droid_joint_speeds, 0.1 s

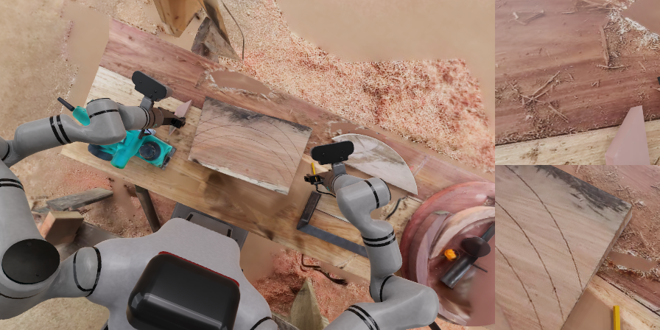R joints 40 82 -118 -89 -116 -92 187, 313 -250 82, 0 0 -100, 57 -82 0, 63. L joints -28 -75 137 98 120 57 -222, 302 226 26, 17 -18 -97, -14 -98 15, 30. Camera 322 -4 920, -8 -4 -100, 39 -92 0

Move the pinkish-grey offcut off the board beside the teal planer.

[0.00, 0.00, 0.00, 0.00, 0.00, 0.00, 0.00, 0.00, -0.01, -0.03, 0.01, -0.06, -0.01, -0.02, 0.04, 1.00]
